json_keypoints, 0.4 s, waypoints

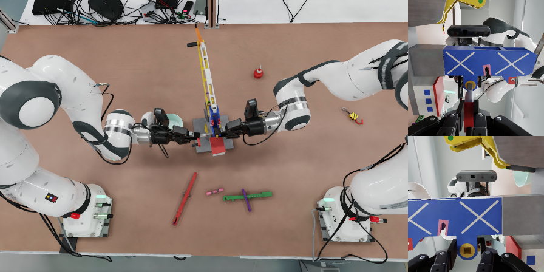R 243 -17 190, -21 98 -1, -1 -1 -100, 35. L 230 64 188, -7 -99 9, 3 9 100, 16. Camera -124 9 1060, 38 3 -93, 2 -100 -3
{"right": {"points": [267.7, -134.7, 191.2, 242.9, -17.0, 217.5, 242.3, -17.8, 162.1]}, "left": {"points": [237.8, 183.8, 177.2, 230.4, 66.0, 205.6, 229.3, 62.9, 169.7]}}

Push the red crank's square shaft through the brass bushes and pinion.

{"right": {"points": [267.2, -134.2, 191.8, 242.2, -16.8, 200.3, 242.0, -17.1, 180.3]}, "left": {"points": [242.5, 171.8, 179.5, 234.3, 53.4, 199.6, 233.8, 51.7, 179.7]}}
